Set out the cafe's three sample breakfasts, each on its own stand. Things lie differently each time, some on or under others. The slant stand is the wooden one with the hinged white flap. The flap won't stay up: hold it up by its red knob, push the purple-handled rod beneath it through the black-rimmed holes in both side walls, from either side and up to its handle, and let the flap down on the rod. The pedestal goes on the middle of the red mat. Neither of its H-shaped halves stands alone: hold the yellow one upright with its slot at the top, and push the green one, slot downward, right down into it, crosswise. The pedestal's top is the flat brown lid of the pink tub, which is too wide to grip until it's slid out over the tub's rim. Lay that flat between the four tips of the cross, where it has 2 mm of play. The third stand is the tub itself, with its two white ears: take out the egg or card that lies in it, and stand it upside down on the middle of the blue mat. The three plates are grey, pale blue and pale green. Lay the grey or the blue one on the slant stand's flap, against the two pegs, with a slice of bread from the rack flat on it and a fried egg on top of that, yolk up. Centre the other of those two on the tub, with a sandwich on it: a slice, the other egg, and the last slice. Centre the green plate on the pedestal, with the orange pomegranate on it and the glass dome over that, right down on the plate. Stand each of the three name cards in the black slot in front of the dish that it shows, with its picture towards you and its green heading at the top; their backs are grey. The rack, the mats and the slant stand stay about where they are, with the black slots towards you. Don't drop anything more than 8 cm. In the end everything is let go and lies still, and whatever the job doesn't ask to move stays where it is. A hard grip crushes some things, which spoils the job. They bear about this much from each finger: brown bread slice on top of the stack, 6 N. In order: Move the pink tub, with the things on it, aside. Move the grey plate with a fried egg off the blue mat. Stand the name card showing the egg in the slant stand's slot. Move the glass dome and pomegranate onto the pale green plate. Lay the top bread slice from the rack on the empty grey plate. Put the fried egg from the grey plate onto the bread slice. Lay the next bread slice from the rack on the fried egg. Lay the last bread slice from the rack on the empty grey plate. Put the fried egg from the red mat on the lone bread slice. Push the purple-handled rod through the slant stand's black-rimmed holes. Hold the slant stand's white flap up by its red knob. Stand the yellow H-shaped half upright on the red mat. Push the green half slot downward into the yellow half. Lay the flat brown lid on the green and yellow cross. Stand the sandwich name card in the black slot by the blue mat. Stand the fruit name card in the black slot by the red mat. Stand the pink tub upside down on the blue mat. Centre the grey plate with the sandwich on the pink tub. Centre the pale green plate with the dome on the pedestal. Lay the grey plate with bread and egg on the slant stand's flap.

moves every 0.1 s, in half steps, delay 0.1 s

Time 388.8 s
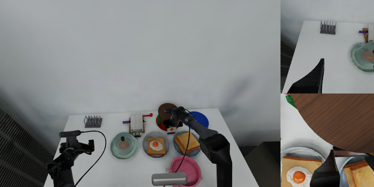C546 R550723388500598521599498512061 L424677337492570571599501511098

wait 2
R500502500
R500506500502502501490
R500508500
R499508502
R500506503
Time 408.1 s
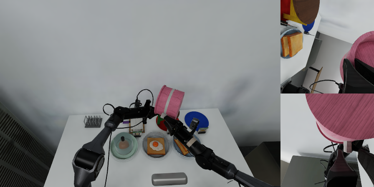C546 R528650354438495578504599510035 L525667377592527528517407533011

R491502518
R492502517
R492500517
R493500515
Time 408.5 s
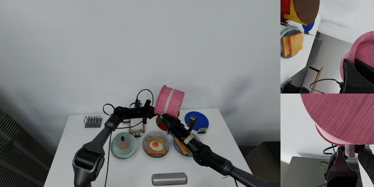C546 R526650357438495578504600509035 L525667377592527528517407533011

R496500512
R499500507
R503500505
R505500504
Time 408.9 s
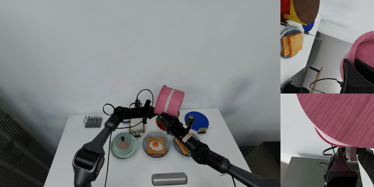C546 R525650358438496578504600508035 L525667377592527528517407533011

R506498502
R504498501
R504500501500500500466
R503500500500500500466
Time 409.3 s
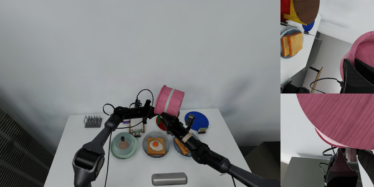C546 R525650359438496578504600509027 L525667377592527528517407533011

R501500498500500500481
R500500500500500500491
R500500500500500500491
R500500500500500500491
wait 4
L500500500500500500516
L500500500500500500516
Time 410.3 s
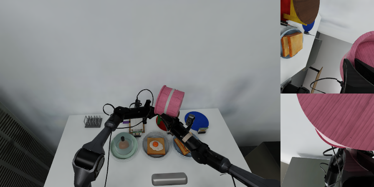C546 R525650359438496578503600508010 L525667377592527528517407533012

L500500500500500500513
R501496498
R503492500
R503494500
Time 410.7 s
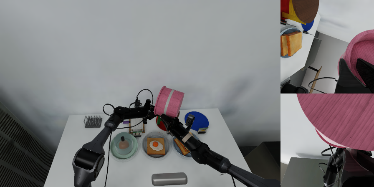C546 R525651359438497578504600507010 L525666377592526528516407534026

R503494500
R501494498 L490502503
R501494498 L478502506
R500494500 L465502509
R500494500 L457500510
R500496500 L461500508
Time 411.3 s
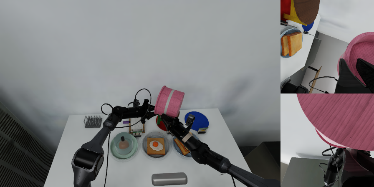C546 R525651359438496578504600508010 L522666378592526528515407534026

L468500505
L474500505
L478500503
L479500504
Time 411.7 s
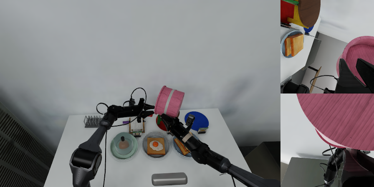C546 R525651359438496578504600508010 L517666379592526529515407535026

L480500502
L480500502
L480500502
L486500502
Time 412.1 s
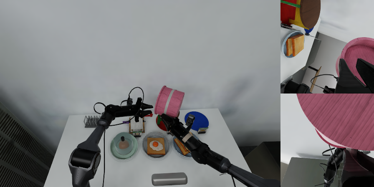C546 R525651359438496578504600508010 L514665380592526528515407535026

L492500501
L497502500
hold
hold
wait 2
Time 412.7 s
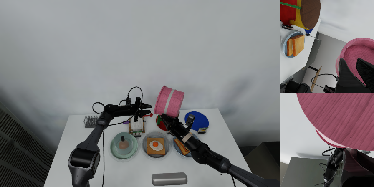C546 R525651359438496578504600508010 L513665380592526528516407534026

hold
hold
hold
R526500515500506487491 L473496489505498514521
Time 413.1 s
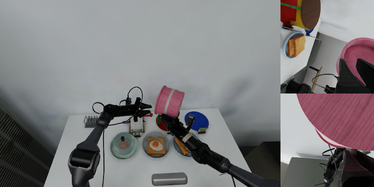C546 R525651359438496578504600508010 L512665380592526528516407533026

R552498531500514474491 L447490477510496526521
R551500529498514476491 L447490477509496525511
R553514529495514471491 L441496472508494529509
R557528532491514465491 L435508467505494532508
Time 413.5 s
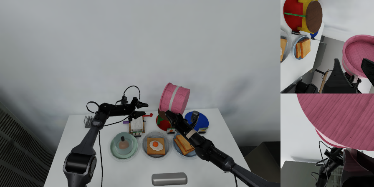C546 R532650363443501582513599508010 L505663377588535532527407527049

R544528524492512471491 L448512472503494525505
R546534526489512471491 L442512470506496528509
R552538528488514470491 L435514467508494532509
R543532523488512476491 L448514472505496526505
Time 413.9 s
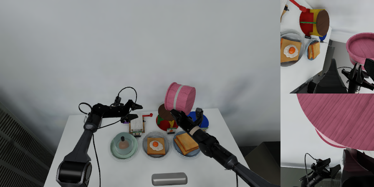C546 R541654368450513586529596502010 L496663373581547536541412522061

R544538524485512473491 L442514470506496528509
R548546530483512469491 L435516467508494532509
R539542525485510473491 L445514473506494525505
R542552528482510471491 L443514473508496529509
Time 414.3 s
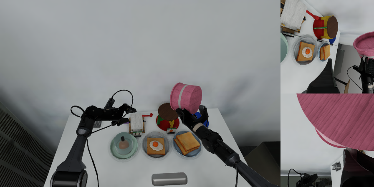C546 R549657372459524588541591494010 L485664367572557540555418519071

R546556529478510470491 L435516470510496533508
R537548524481508475491 L447516474507496526505
R540552524478508473491 L441516472509496527509
R545558527477510472491 L433518468509496530509
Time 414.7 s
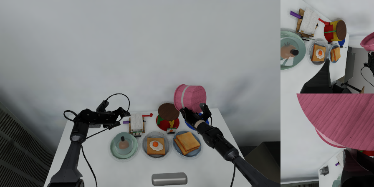C546 R556664376468537587553583484010 L476664363561565544567427515081

R537550521480508477491 L446518475507496526505
R541556522477510474491 L441518472508496529509
R546562523473510473491 L435520470510494533509
R538552520476508479491 L446516475507494526505
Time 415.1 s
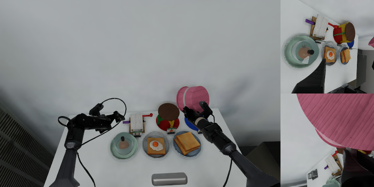C546 R562670381478549584563573474010 L466666358550572549578438512094

R542560518474508477491 L440516476511494529500
R545566520473508473491 L431518474513494533500
R536556516476508479491 L442516480512496527500
R540562516473508476491 L436514481513494528500
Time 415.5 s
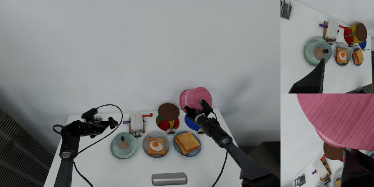C546 R569678385489561579570561463010 L456668352537576553587451510096

R544568519471508475491 L429516477514494531500
R537558514475508480491 L442514483512494527500
R540566511472508478491 L439516480512494530500
R543572513470508477491 L432518477515494532500
